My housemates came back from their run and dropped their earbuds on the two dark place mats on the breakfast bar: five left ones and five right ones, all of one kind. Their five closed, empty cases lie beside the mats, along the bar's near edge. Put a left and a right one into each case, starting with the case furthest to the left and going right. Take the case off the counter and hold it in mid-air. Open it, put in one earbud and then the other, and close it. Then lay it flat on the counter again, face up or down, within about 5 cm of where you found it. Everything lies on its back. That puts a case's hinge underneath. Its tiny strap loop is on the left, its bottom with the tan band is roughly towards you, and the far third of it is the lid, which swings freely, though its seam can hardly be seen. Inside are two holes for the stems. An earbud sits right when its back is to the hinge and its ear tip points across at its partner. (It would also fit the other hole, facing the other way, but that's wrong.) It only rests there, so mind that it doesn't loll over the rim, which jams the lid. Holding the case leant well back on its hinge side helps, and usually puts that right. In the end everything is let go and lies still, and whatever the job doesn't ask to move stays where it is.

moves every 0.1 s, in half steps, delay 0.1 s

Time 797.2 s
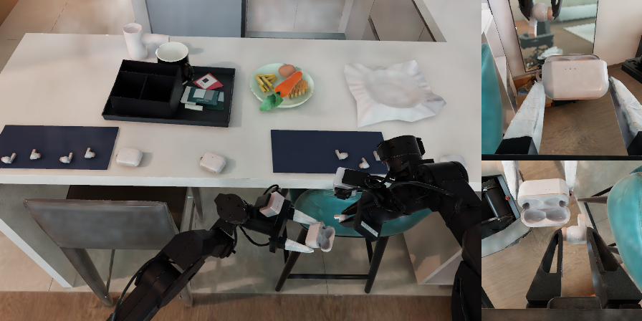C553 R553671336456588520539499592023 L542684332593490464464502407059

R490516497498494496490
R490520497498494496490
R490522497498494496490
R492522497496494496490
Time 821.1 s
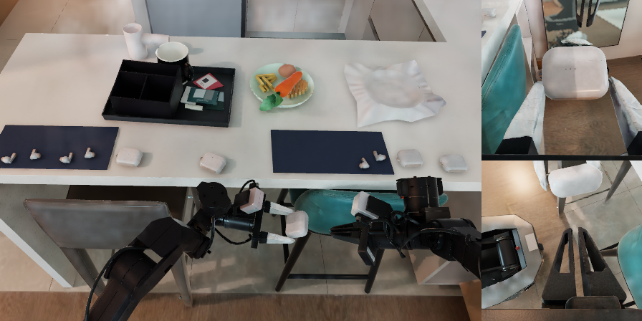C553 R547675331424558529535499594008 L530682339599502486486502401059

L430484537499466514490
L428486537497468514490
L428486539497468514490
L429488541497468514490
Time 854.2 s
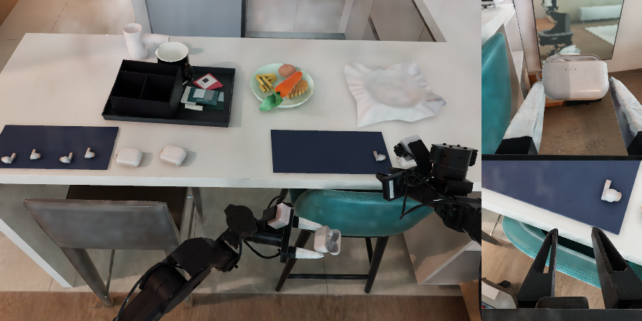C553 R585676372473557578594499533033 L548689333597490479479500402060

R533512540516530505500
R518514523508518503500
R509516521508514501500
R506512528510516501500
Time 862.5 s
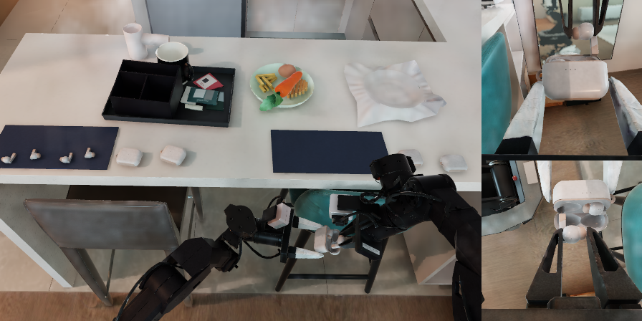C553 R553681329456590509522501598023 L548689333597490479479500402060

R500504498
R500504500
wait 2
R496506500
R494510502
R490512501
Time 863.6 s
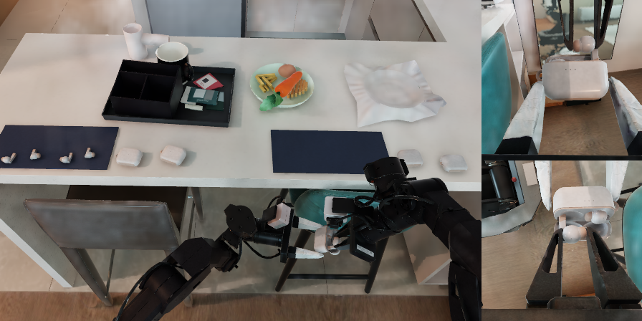C553 R551685329456590509522501598023 L548689333597490479479500402060

R490508499499500492490
R488504501497498486490
R486502505495498484490
R485502509497498486490
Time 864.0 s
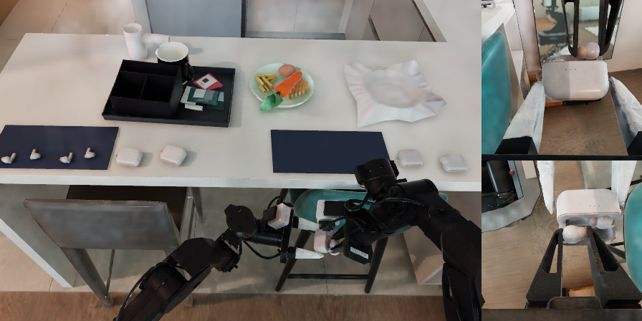C553 R550685329463592509522500598023 L548690333597490479479500402060

R490506507497500492490
R496502502
hold
hold
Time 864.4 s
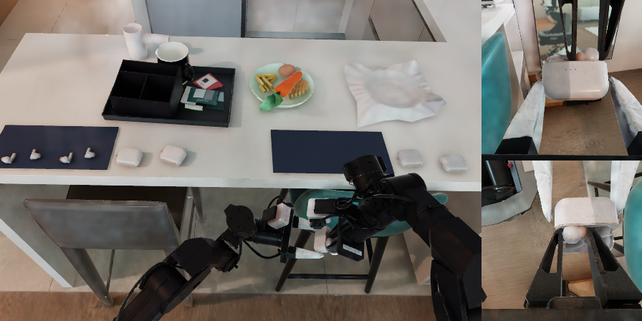C553 R548685329467594508522500598023 L548689333597490479479500402060

hold
R500500502500500500514
R500502502500500500507
hold
hold
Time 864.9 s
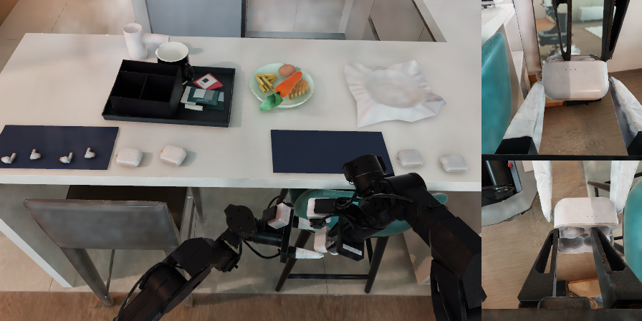C553 R548685330468594507522500598030 L548689332597490479479500402060

hold
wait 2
R506494498
R512488497
R518484501503500510500
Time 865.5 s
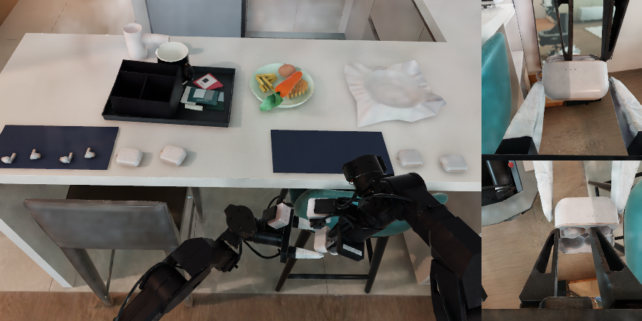C553 R548685329468594507522500598030 L548689332597490479479500402060

R522484506505500522500
R535488508506502530500
R539488509508504534500
R540500505510504533491
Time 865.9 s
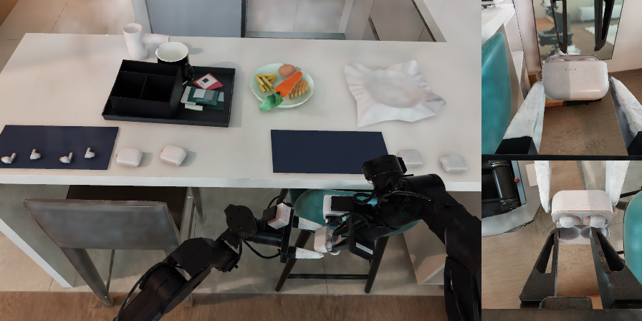C553 R552684330452588508520502598030 L548689332597490479479500402060

R538510499510504535491
R530518494506504532488
R524520494506504526492
R514518495505502522500
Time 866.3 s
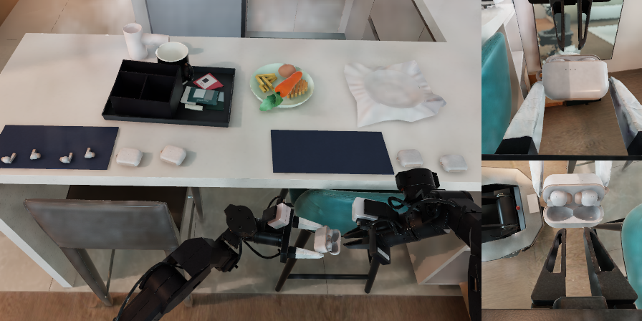C553 R557686331433573513521501598017 L548689332597490479479500402060

R510512497503502512500
R508510499503502510494
R504510500505500512494
R506516498503500514500
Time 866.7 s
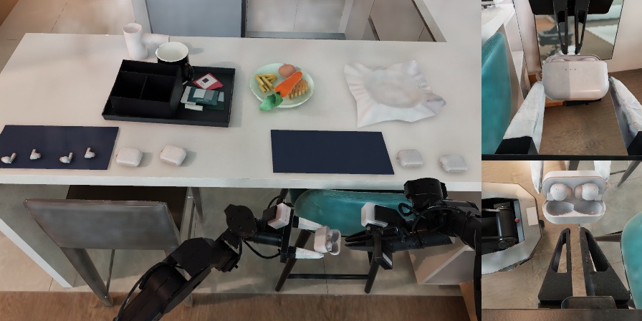C553 R558688330425565516521499598008 L548689332597490479479500402060

R506518498503502514500
R506518500503502514500
R506510498501500508500
R506506500
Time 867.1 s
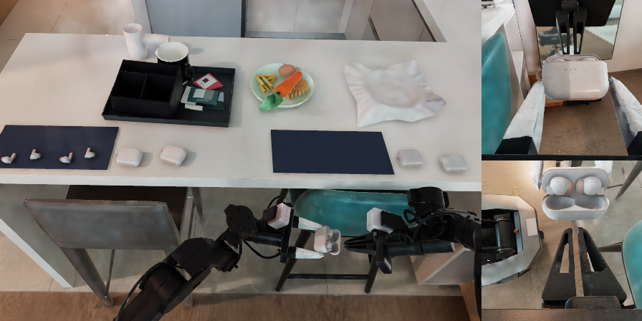C553 R558690330420558517521499598008 L548689332597490479479500402060

hold
hold
hold
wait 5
R490508501
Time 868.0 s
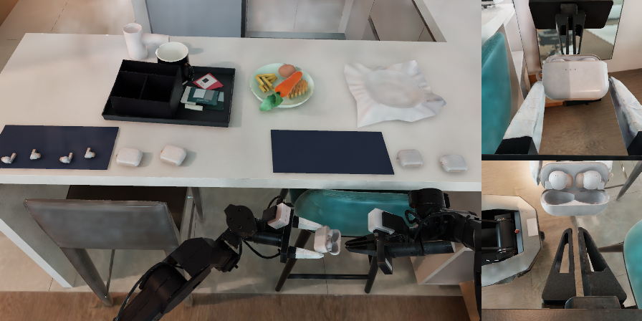C553 R559691330420558517521500598008 L548689332597490479479500402060

R480514501
R476518500
R474518498
R480506497
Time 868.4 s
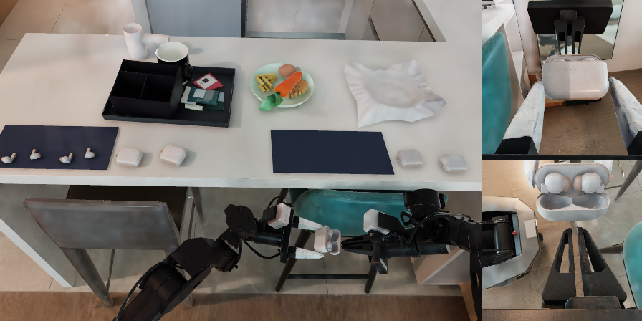C553 R557693331420557519522499598008 L548689332597490479479500402060

R486494497
R496486498
R502482500
R502480500
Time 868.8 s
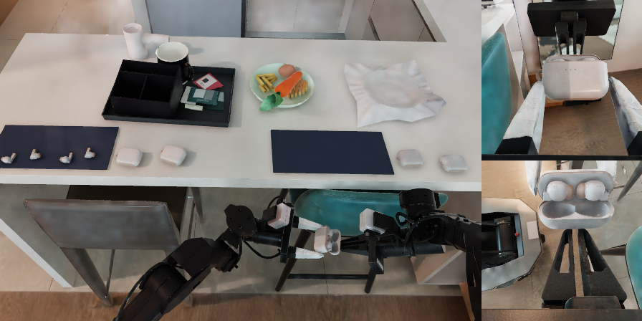C553 R555692331420557517521501598008 L548689332597490479479500402060

R500478500
R496478500
R490478501
R486480501
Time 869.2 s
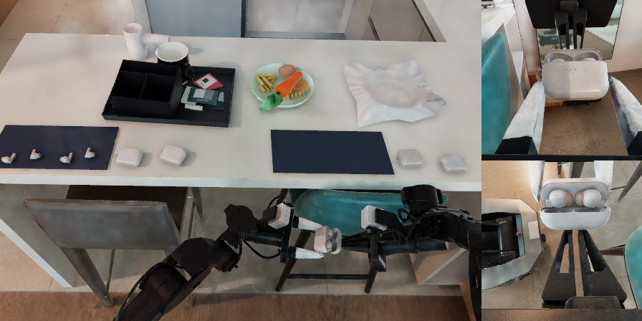C553 R555689331420558517521501598008 L548689333597490479479500402060

R484480501
R480484501
R480486501
R480490501
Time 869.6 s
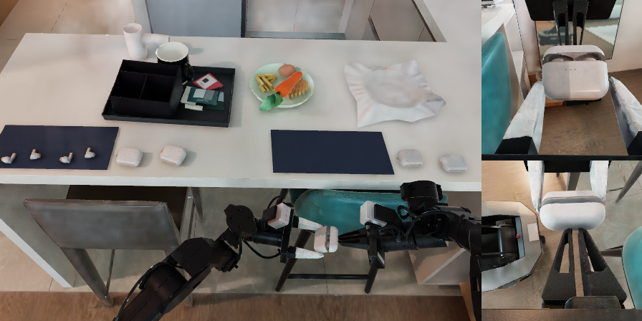C553 R554686332420557518522501598008 L548689333597490479479500402060

R482492501
R484498499
R486500499
R492496497
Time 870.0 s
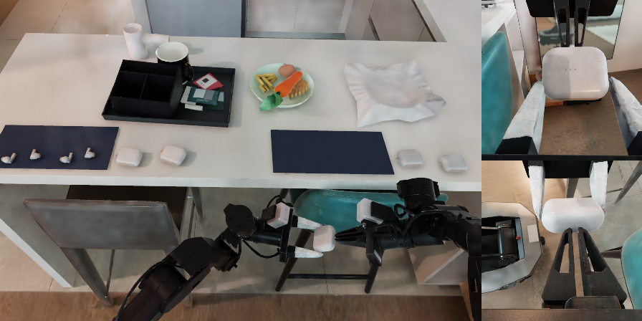C553 R552685332420558518522500597008 L547690333597490480480500402060

R498490494 L502498496
R502476494 L502498498
R504464496
R502472500
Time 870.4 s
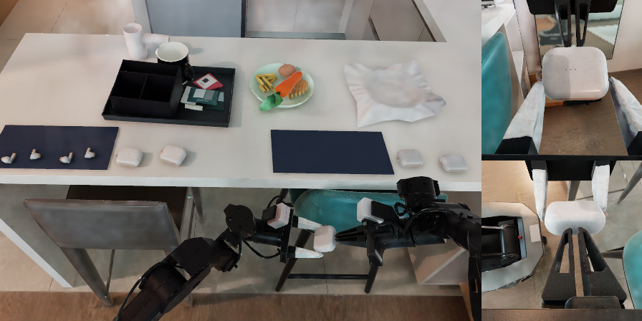C553 R552682331420558516521502598008 L547689333597490479479500402060

R502486500
hold
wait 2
R516494505502510500500 L484494507500490506490
R533492510500518500500 L469488514503482510490
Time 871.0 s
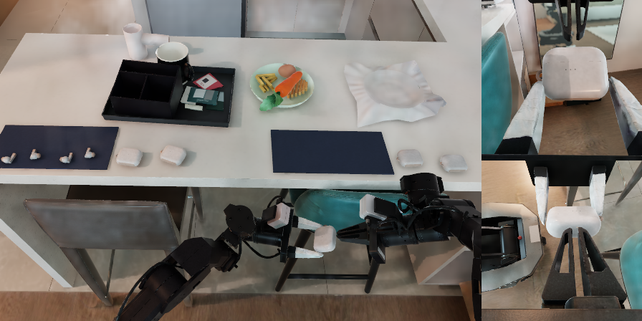C553 R553681332420557518523501597008 L547690333598492481481500402060

R551490519502526500500 L451474521501476512490
R562490526502530500500 L440468532501470514490
R564490530500532500508 L434470537501468516490
R562492532500532498508 L436470532499468516490
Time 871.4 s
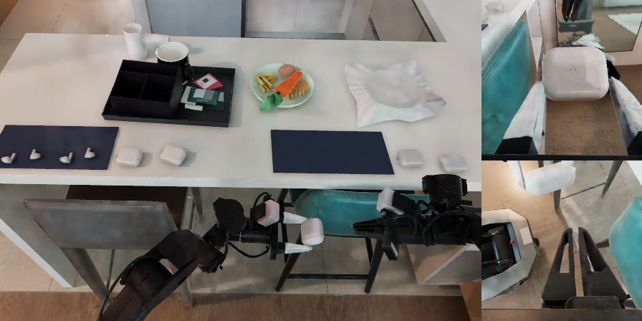C553 R564678337425557534542501591011 L537686338600502499499500400060

R559492536502532498515 L436474534497468516490
R559492538502532500511 L436476534497468516490
R559494538502530500515 L436478538497468516490
R559496540500530498510 L436480538497470516490
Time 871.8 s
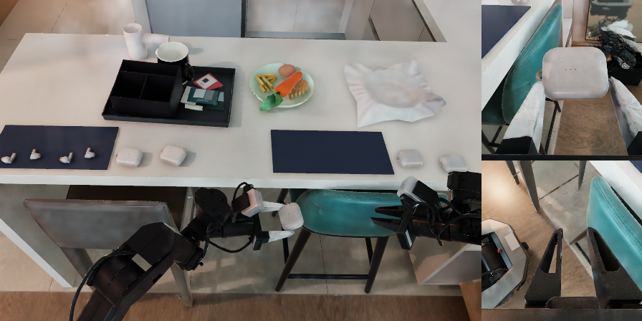C553 R574677343433557548559500581027 L527683344597512519519500402060

R557496542500532498515 L437480540497470516490
R555494546502532500511 L437482540495468514490
R555496546502530500515 L439484540493468515490
R555500546500530500510 L439484540493470515490
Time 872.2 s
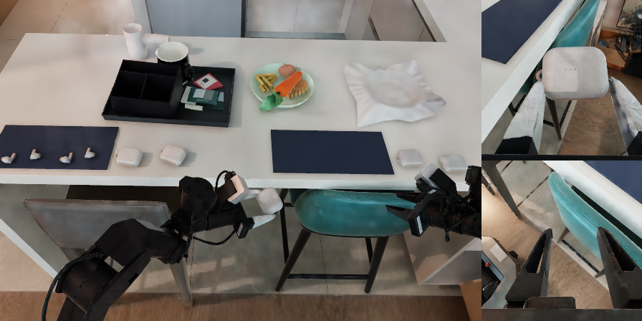C553 R587675353448557563577500564048 L514680353588525541543500410060

R553502549500532500515 L439484542493470515490
R553500549502532498511 L439484546493468515490
R550502551502530498515 L443482546493468513490
R550504553500530500510 L443484546493470511490
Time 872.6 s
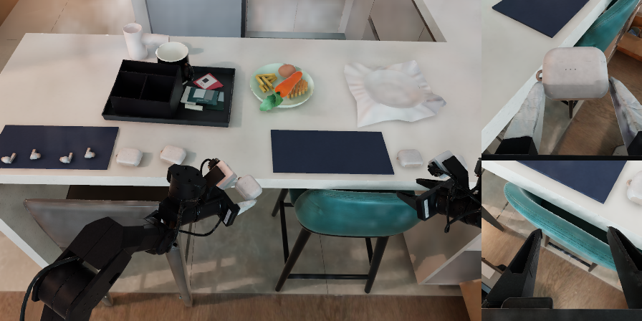C553 R596674361462557573588499547065 L503679360575536555559500419060

R548510555500530500512 L443488548491470511490
R546512555500530500508 L443492552491468511490
R540516557500530500500 L448498554491468511490
R532518562500530500500 L449504554489470511490
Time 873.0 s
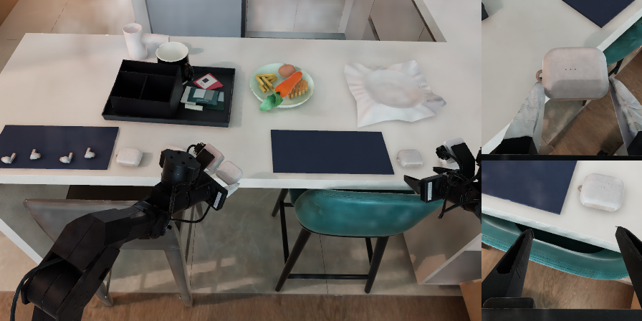C553 R606675371479557579597499526079 L492678370558546567575500434060

R520526563500528500500 L457518553487470509490
R504528558500522500500 L465528550488472507490
R497526542498516500500 L478526536490482505490
R494516522498506500500 L490528527492488505490
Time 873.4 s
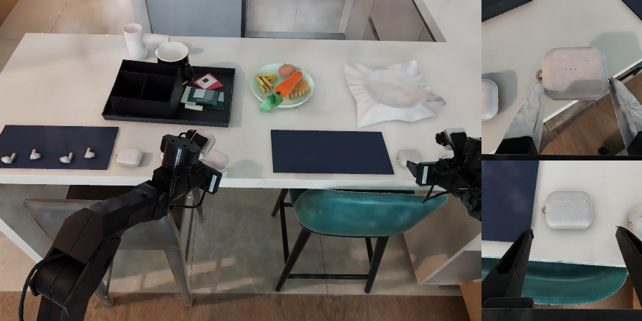C553 R612678382497557582600499505079 L484681379541555573587500451060

R493508511 L494528524496490502490
R494504504 L499524520498492502490
R494504502 L499522516498494502490
R494504502 L501514512
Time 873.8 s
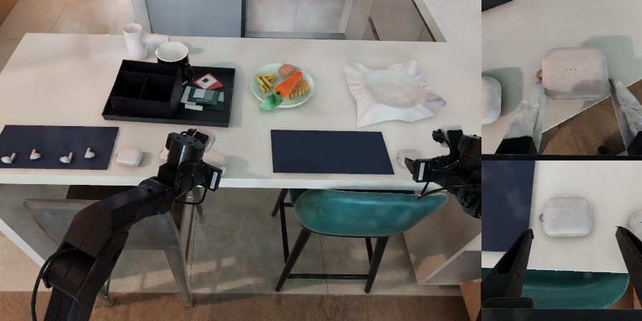C553 R612679383497557582600499505079 L483685383536557574590501456060

R494504502 L498514506
R494504502 L498516504
R494504502 L500518502
L500522500
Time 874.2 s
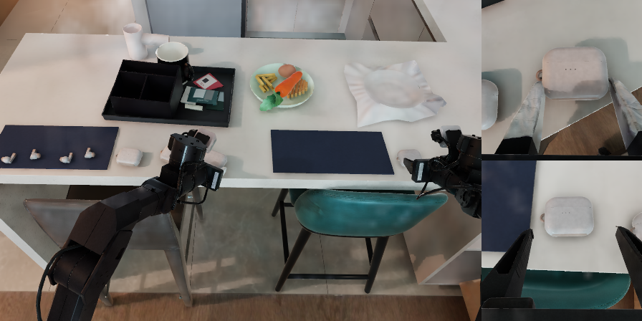C553 R612679383497557582600499505079 L484687384536557574590501456060

L498520500
L498516500
L498508500
L498504500
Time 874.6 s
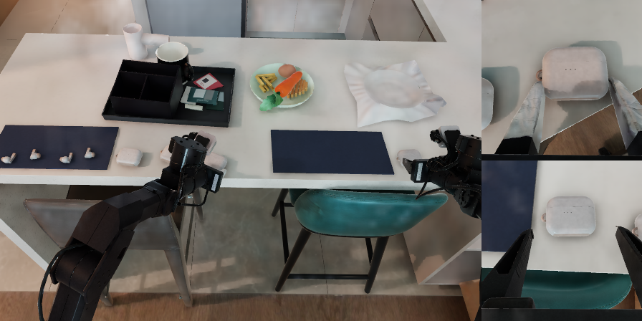C553 R611679383496557582600499505079 L484689384536557574590500456060

L498506500
L498506500
L498504500
hold
L500502498498500500521
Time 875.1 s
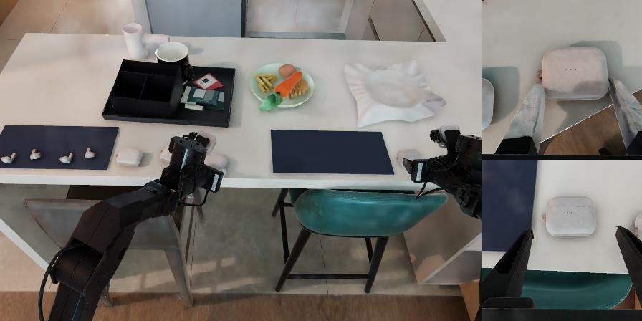C553 R611679383496557582600499505079 L484689384536557574590501456060

L500502498498500500521
L500500500500500500517
hold
hold
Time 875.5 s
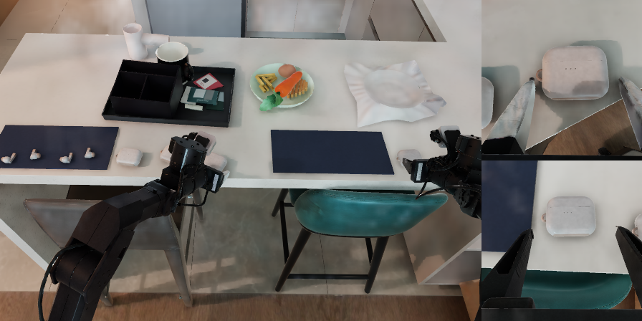C553 R611679383496557582600499505079 L483689384536557574590500456079

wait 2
L495488492
L491476483
L486460473
L486448469
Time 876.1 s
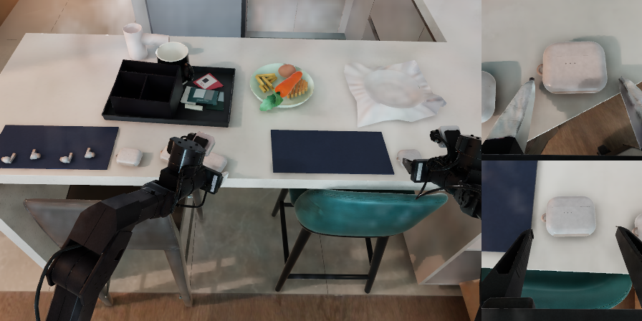C553 R611679383496557582600499505079 L482688382535558573590500456079

L486444467
L484444465
L486456471
L489464479
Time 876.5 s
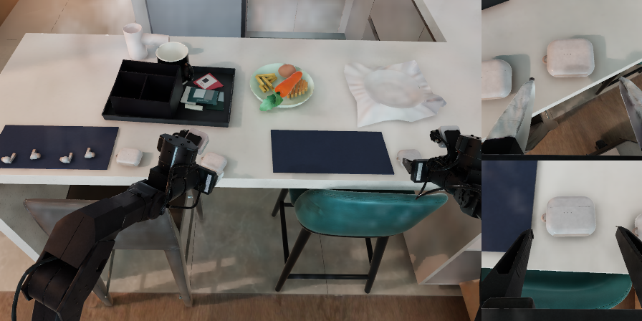C553 R611679383496557582600499505079 L480677375536557574590500456079

L493482488
L496494496
L496502498
L496504500
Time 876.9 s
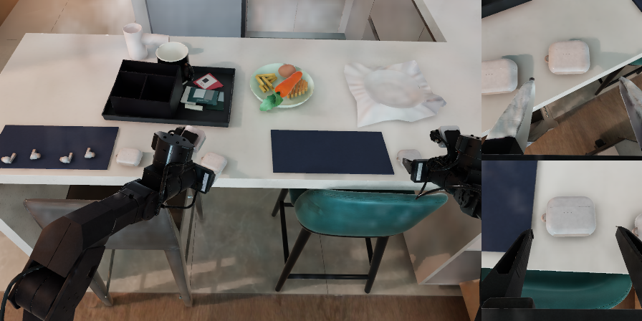C553 R611679383496557582600499505079 L479674374536557574590500456079

hold
hold
hold
hold
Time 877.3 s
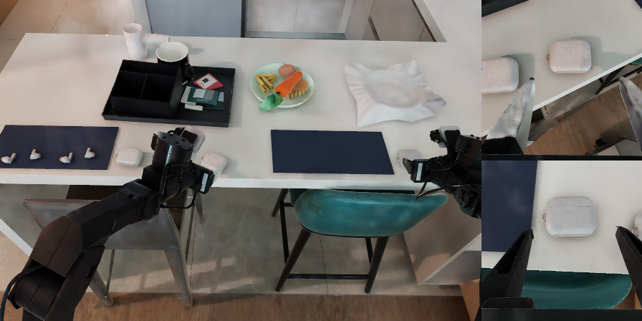C553 R611679383496557582600499505079 L479674374535557574590500457079

hold
R499520512
R500542524
R498558528
R498558524498502502500
R499536516
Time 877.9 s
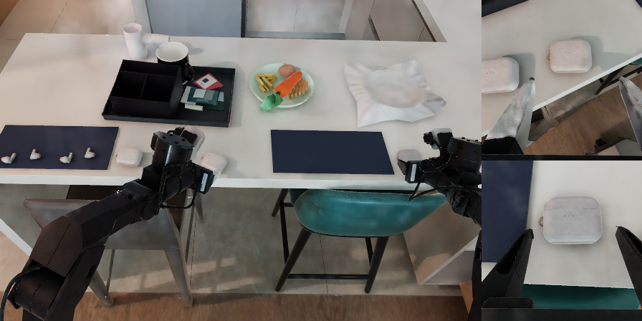C553 R611686387497557582600499505079 L478674374535557574590500457079

R499516508
R500506504
R500504502500500500460
R500504502500500500460
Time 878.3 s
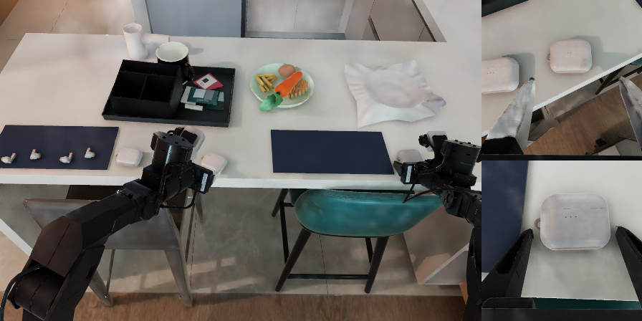C553 R611690389497557582600500504073 L478674374535557574590500457079

R500502500500500500460
R500502500500500500460
R500504500500500500460
R500504500500500500460
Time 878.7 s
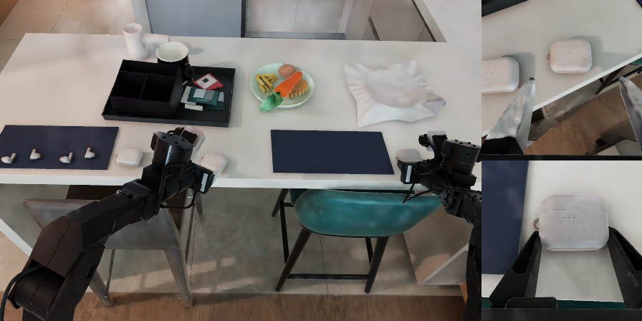C553 R611689389497556582600499504059 L478674374535557574590500457079

R500494500
R500486498
R499464492
R497446486
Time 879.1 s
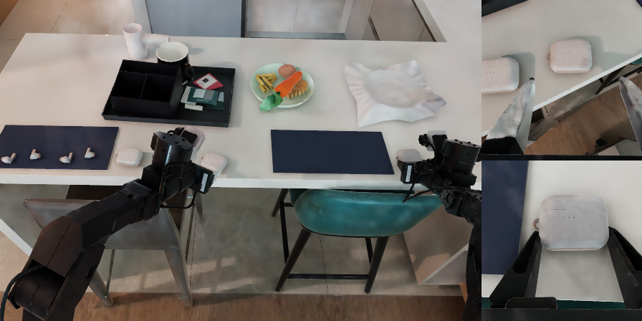C553 R611689389497557582600500504059 L478674374535557574590500457079

R499452490
R502464500
R502482502
R502490500
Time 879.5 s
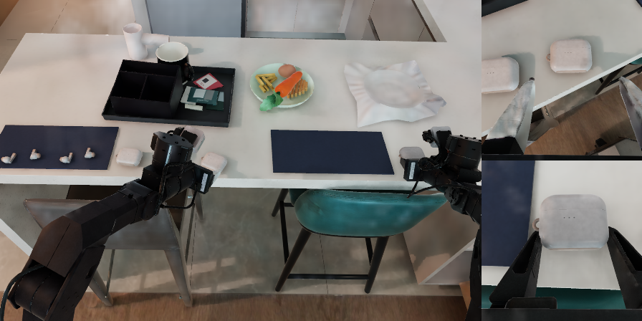C553 R611685388497558582600500504059 L478674374535557574590500457079

R502490500
R502490500
R502492500
R502492500
R502494500
hold
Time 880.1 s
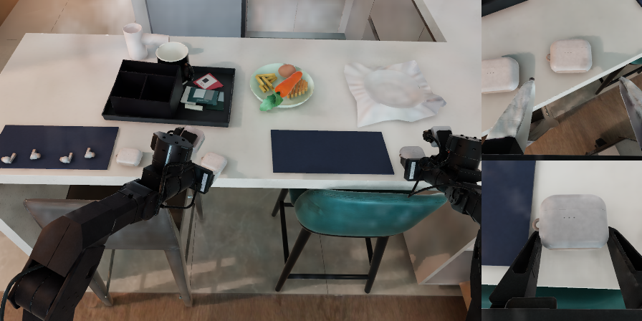C553 R611684387497557582600500504059 L478674374535557574590500457079

hold
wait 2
R479488485502490500490 L493496488496508502495
R458480473506482500490 L486494477492516505495
R440478466510478501490 L480490473490520505487
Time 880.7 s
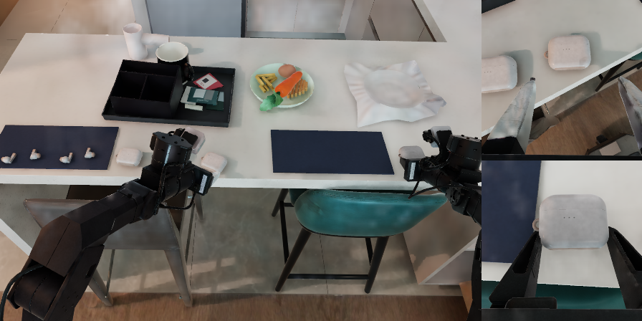C553 R609683386494556582600500508059 L478675373537560571588501453076

R428484467510476501490 L480482473490520505490
R428492469506478502490 L480482475490518505494
R428496471506478502490 L482480475492518505489
R426496473508476501490 L482480475494520504490
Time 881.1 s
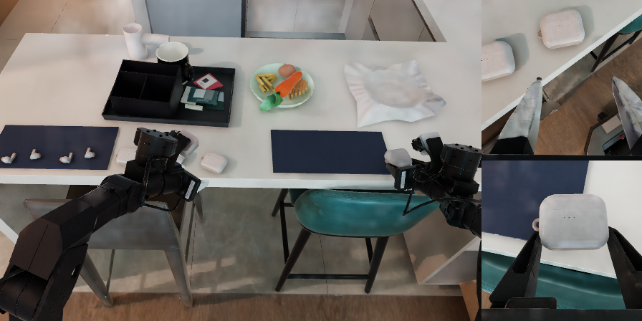C553 R596679380480550584597500523059 L474675367544567560580501440063

R428498473508478503490 L484482475494520504495
R428500473508478503490 L482482475494518506490
R424500473508476503490 L482482473492520507490
R426502475506478504490 L484480475492518507494
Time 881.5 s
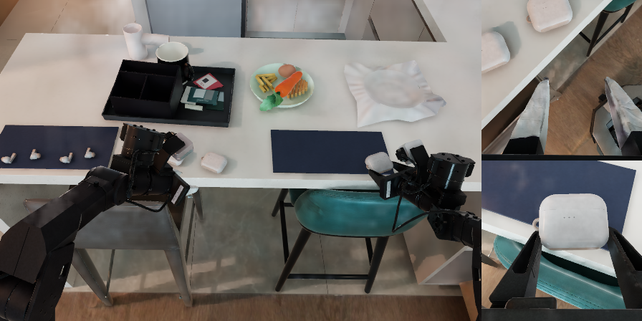C553 R583678376467544583593500537059 L471674361548573549570501429049

R426504475506478504490 L482482477494518506490
R424504475506476504490 L484484475494520506491
R428504477506478504490 L484488475494518506495
R428504477506478504490 L484486475495518508489
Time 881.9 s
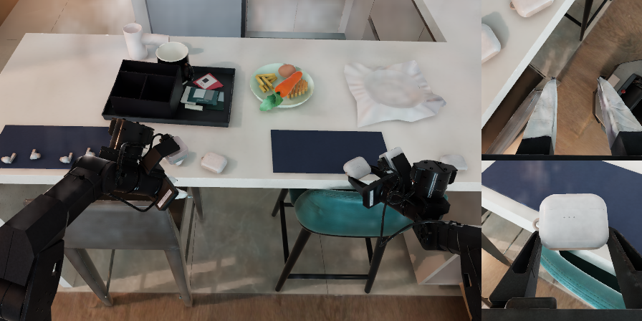C553 R567678371451538579585500553059 L467671355550578537558501419038

R424504475506476506490 L484488473495520508490
R426506477506476506490 L486488477494520506494
R426508477504478506490 L486492475495518508490
R426510477504478506490 L486492473495520510490
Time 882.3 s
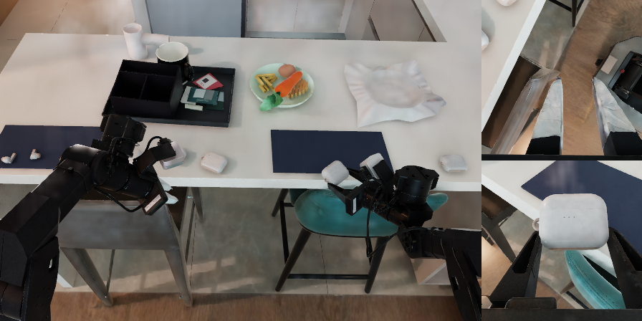C553 R553676367439531573576498565059 L464670349549583526545501411024

R426512477504476506490 L486492473495520508495
R426516477502476506490 L488492475497518508490
R426518477500478506490 L488496471497520510491
R428516477500478506490 L490496471497520510495
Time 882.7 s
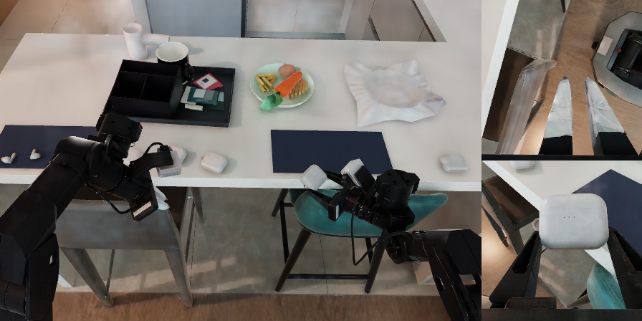C553 R539676363427525563565498576059 L461669342546587516531500405010

R426516475503476508490 L500502476497518510489
R424516477503476508490 L509510479499520512490
R428520477500478506490 L513514479499520510500
R428518477500478506490 L513508487498512506500
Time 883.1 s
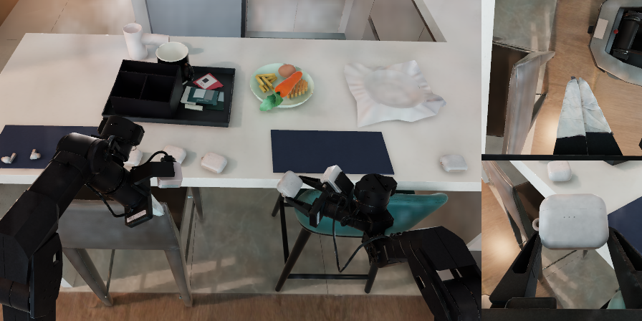C553 R526677358417519552552499585060 L461671338541591508518501402000

R426512477503476508490 L506502496
R426512479503478508490
R426516479501478508490
R424516477501476508490
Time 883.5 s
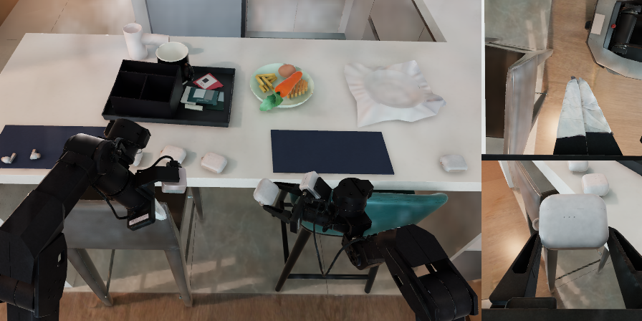C553 R512677354409512539539499592060 L461671337541591507517500401000

R428516479503476508490
R428516479501476508490
R426518479501478508490
R428518477500478506490
